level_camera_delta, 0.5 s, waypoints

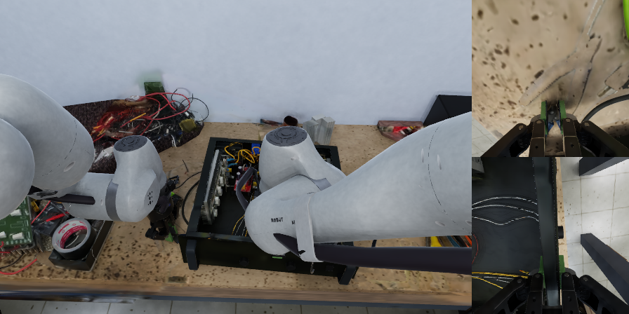R 86 718 372, 3 100 -9, -13 -8 -99, 18. L -199 818 474, 8 100 -5, 39 2 92, 18. Camera 833, -1 73 68, 100 2 0

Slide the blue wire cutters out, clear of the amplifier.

R495472510502500503482 L430489518501499499482
